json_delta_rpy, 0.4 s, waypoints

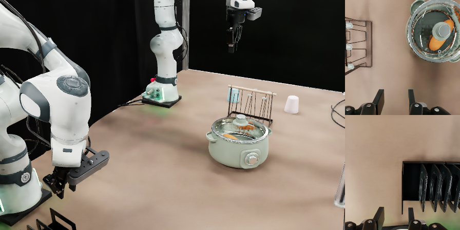R 265 -557 182, -27 4 -96, -13 -99 0, 36. L 463 269 432, -2 0 -100, -1 -100 0, 36. Camera 873 -1074 761, -42 80 -42, 89 46 0

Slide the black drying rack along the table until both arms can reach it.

{"right": {"position": {"x": -20.7, "y": -6.8, "z": -17.3}, "rotation": {"roll": 0.1, "pitch": 0.8, "yaw": -0.9}}, "left": {"position": {"x": -4.0, "y": -17.8, "z": -2.5}, "rotation": {"roll": -0.2, "pitch": -0.8, "yaw": 0.0}, "grip": 0.41}}
